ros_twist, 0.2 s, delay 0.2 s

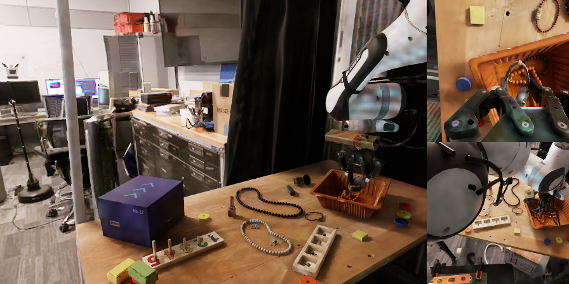R 415 -405 111, 0 -1 -100, 99 -12 0, 35. Camera 128 478 466, 70 -67 -25, -69 -72 -3

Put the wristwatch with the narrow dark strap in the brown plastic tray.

twist: {linear: {x: -0.005, y: -0.019, z: -0.062}, angular: {x: 0.00, y: 0.00, z: 0.00}}
gripper: {position: 0.000}
